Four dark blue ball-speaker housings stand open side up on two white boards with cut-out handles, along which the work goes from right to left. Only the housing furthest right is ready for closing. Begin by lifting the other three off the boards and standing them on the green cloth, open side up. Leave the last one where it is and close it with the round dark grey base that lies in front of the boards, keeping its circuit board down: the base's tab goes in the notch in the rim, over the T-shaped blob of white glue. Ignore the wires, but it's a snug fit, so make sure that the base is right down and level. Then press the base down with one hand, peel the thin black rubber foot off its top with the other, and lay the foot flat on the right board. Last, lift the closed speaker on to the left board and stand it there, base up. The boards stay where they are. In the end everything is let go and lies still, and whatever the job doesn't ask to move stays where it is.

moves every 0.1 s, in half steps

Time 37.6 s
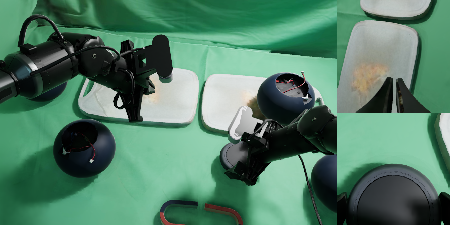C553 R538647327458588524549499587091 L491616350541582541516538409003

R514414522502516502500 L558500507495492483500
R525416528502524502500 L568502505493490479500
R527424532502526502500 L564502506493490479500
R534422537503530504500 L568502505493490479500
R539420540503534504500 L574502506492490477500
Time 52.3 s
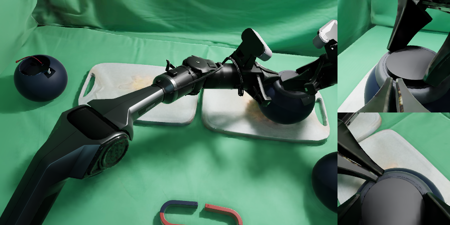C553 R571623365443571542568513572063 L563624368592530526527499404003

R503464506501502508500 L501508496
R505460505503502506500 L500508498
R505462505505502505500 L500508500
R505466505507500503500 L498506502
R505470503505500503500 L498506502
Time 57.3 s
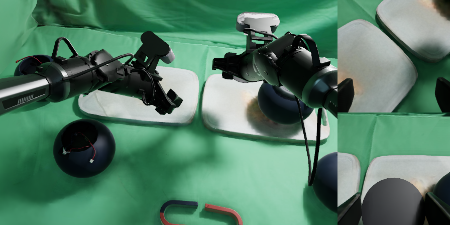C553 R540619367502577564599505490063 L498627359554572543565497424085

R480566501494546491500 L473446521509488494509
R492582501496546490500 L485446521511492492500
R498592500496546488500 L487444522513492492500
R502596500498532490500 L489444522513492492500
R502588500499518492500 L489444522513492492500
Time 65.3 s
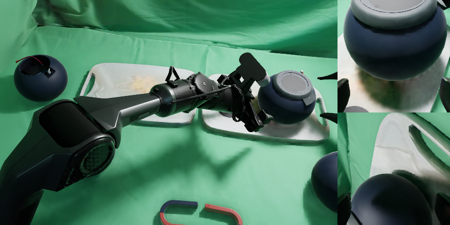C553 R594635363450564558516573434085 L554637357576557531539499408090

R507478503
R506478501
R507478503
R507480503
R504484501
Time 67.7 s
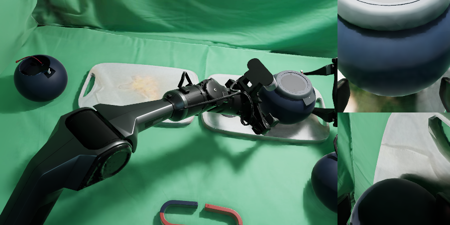C553 R588638369448561559515575436085 L560643359576557531539498408090

R467520497496496501500 L512492498
R465518494496492503500 L510492496500500498500
R465518494496492503500 L508492497
R463516494496492503500 L509490494
R458514493495490505500 L511490494
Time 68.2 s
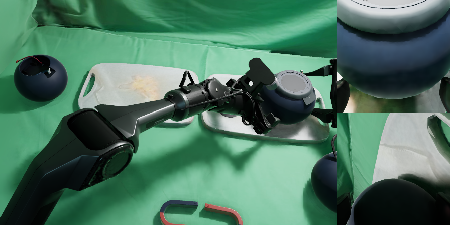C553 R587639369448562559515575436085 L560643359576557531539498408090

R452514492495490507500 L513488492
R448514490495488507500 L513488492
R444514489493486507500 L515486490
R444512489493486507500 L515486490
R444512491493488509500 L515486490
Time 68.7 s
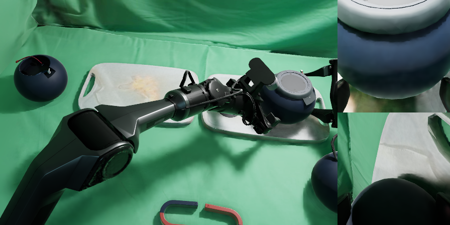C553 R587639369448562559516575436085 L560643359576557531539498408090

R444512491493488509500 L515486490
R445512489493488507500 L515486490
R444512489493488507500 L515486490
R444512491493488507500 L515486490
R448512490493488507500 L515488492
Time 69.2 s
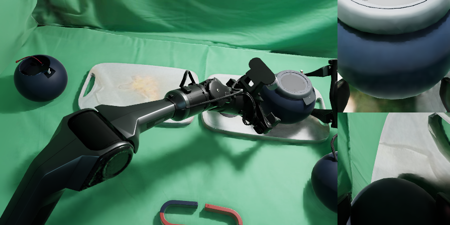C553 R586639369448562559517575436085 L560642359576558531539498408090

R450512490493488509500 L515488490
R450510490493488509500 L515486490
R450510490493490509500 L515488490
R456506491495490509500 L513488490
R456506493495492509500 L513488490
R456506493495492507500 L513488490
R448506490495488509500 L516486487503504495500
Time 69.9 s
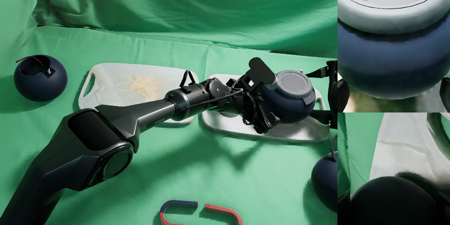C553 R586640369447562558517575436085 L561642359576557531540497408090

R437506488494486511500 L518484485503504495500
R438492490496486511500 L518472487503502495500
R440478491498488512500 L518462487
R440462491496488513500 L518448487
R442448491496488511500 L518434487503502493500
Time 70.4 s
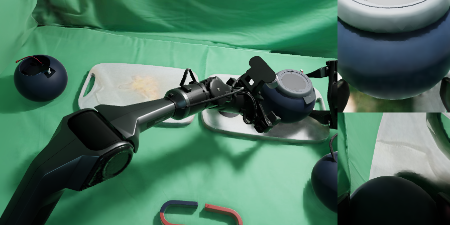C553 R585639369447563557517574435086 L560641359575558531540497408091

R442434491498488511500 L518422489505502493500
R442424491500486510500 L518414489507502493500
R442436491500486510500 L518428489507502493500
R444454491500486510500 L520446489505502493500
R444470489500486510500 L520460487505502493500
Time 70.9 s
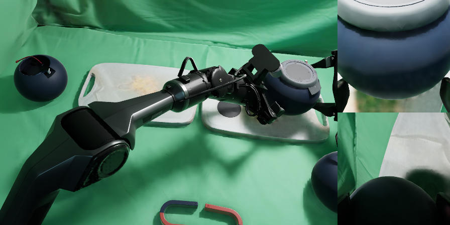C553 R585632369447562558516574435086 L560634360575558531540497408091

R444474489499484508500 L520466487505502493500
R444476489499484508500 L520468487505502493500
R444476489499484508500 L520468487505502493500
R444474489499484508500 L520468487505502493500
R444474489499484508500 L520468487505502493500
R432472493499486508500 L504472489505502495500
R418470495499486508500 L489476492503502495500
R392470499499484508500 L463478496504502497500
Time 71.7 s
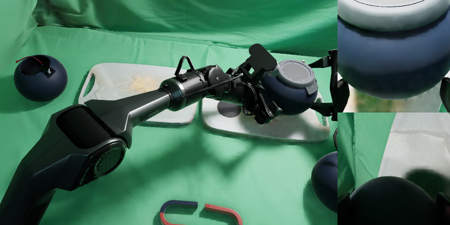C553 R582632369446563557516573434086 L558634360575558531540496409091

R373470502501484508500 L445478499504500499500
R385472500501486506500 L457480497
R382474499501486506500 L455480497504502499500
R374474500501486508500 L449480498504502499500
R366474499499486508500 L441480497
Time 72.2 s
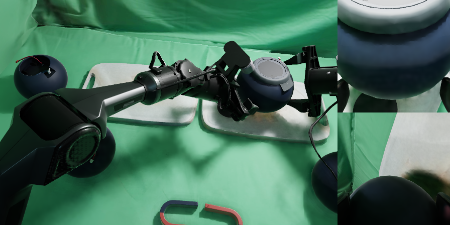C553 R568632372446563555518573435086 L543634362573560531542496409091

R360474500499486508500 L435480498504502499500
R360474498499486508500 L435478498502502500500
R362474498499486508500 L437478500502502502500
R360476498499486508500 L435480500
R356480497497486509500 L431484501502502500500
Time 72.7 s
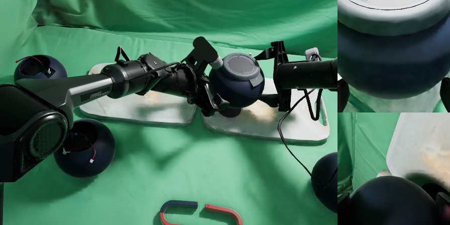C553 R551631375445563555520574436086 L526633364571562533545497411091

R357482495497486507500 L433486501500502500500
R357482495497488507500 L435486500
R359480494497488507500 L435484500500504500500
R361480492497488507500 L437484500
R359480492497488507500 L435484500500504500500
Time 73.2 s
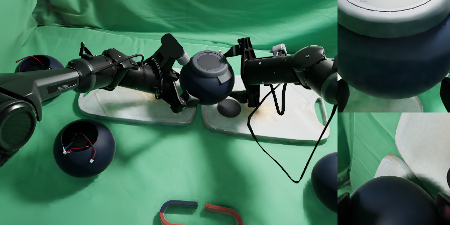C553 R533631377444564553522573435086 L509634367569564533546496412091

R357480493499488506500 L435484500500502500500
R361480492499488506500 L437484500
R359480492499490506500 L437484500500504500500
R357480493501490506500 L438486502500504500500
R361478490501490506500 L441486501
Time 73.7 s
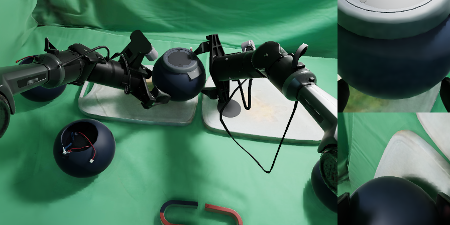C553 R515632381443564552523573435086 L491634369566567534549496413091

R380496485499490506500 L459500496500506500500
R398508480499488506500 L478510491500506498500
R411514478499488504500 L492516489502506498500
R419514477499490504500 L500516490501508496500
R431504477501490504500 L511504490503508495500
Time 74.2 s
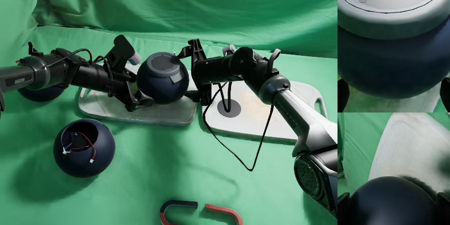C553 R506637382443565550523572434086 L483639370565568534550495414091

R437500476501490504500 L517500491503508495500
R442498477503490504500 L521496491503508495500
R444500477503490504500 L521496493503508495500
R444504477503490504500 L521498493503508495500
R441506475501490504500 L521498491503508495500
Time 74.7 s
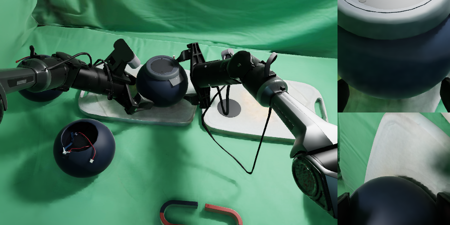C553 R506639381443565550523571434086 L482641370565568533550495413091

R443508475500488502500 L521498491503508495500
R443508475500488502500 L523498490503508495500
R443508475500490502500 L523496490503508495500
R443508475500490502500 L522496488503508495500
R443506473498490502500 L522496488501508496500
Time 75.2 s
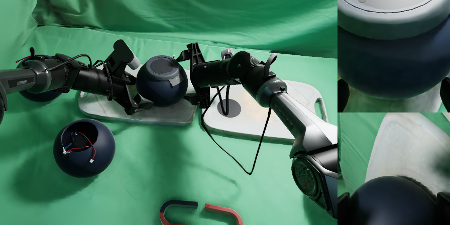C553 R506639382443564551523572435086 L482641370565568534550496413091

R443508473498490502500 L522494488501508496500
R443508473498490502500 L522494488501508496500
R443506473498490502500 L522494488501508496500
R443508473498490502500 L522494488501508496500
R443508473498490502500 L522494488501508496500
R468506487500494502500 L511498490502506500500
R490506502504500499500 L499502494502504502500
R501504508506502497500 L493504497
R513504516508506497500 L489506498503502504500
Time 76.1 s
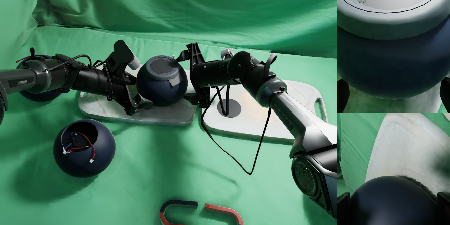C553 R506639382443564551523572435086 L482641370565568534550497413091

R519506517506504497500 L481506493
R527506518506504497500 L474506488
R539498514506504497500 L465498481
R553488512508504497500 L456486479
R569468501508506497500 L441464473
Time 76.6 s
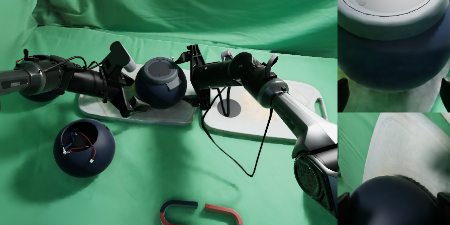C553 R506640380441565549524571434086 L479640368565568534548499412091

R582446493508506497500 L428450465
R588426492510508496500 L425438461
R590414494512508496500 L429434459
R579426499512508496500 L442448465494498501500
R567444503510508496500 L455466471494498501500
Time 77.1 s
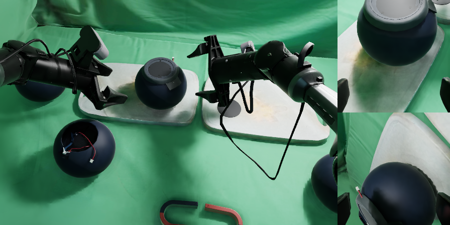C553 R515627374441564549524572435086 L468626363565567536548500412091

R553468512508508497500 L470488478494498501500
R545484517508508497500 L478500487494498501500
R540490520508508497500 L482506491
R540492522508508497500 L483506493
R540488524510508496500 L483506495
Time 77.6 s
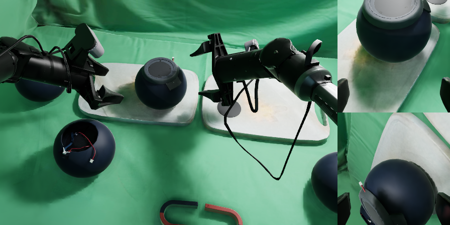C553 R517626372441564549524572434086 L467624361565568534548499412091

R540488524510508496500 L483506495
R534488521508508497500 L487506494
R523490517508506497500 L493504495
R510494511504504499500 L497504496
R505498505
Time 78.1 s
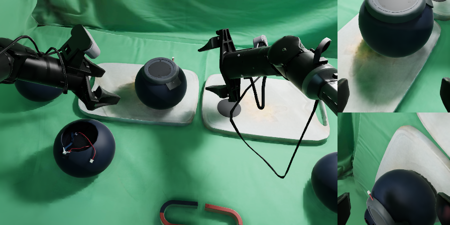C553 R521624375443563553523574436086 L465625361565568535549498413091

hold
hold
hold
hold
hold
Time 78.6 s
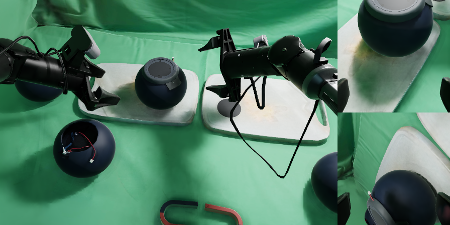C553 R521624375443563553522574436086 L465625361565568534549498413091

hold
hold
hold
hold
hold
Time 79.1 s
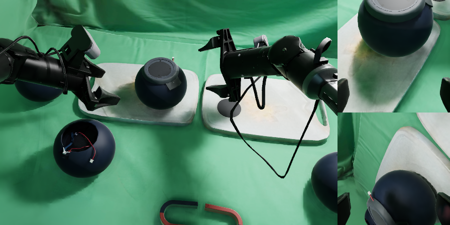C553 R521624375443563553522574436086 L465625361565568534549498413091

hold
hold
hold
hold
hold
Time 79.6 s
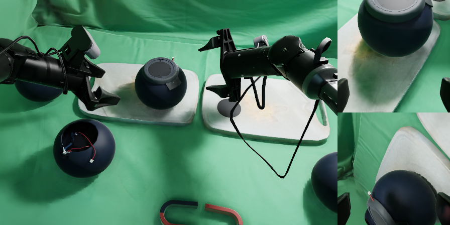C553 R521624375443563553522574436086 L465625361565568534549498413091

done
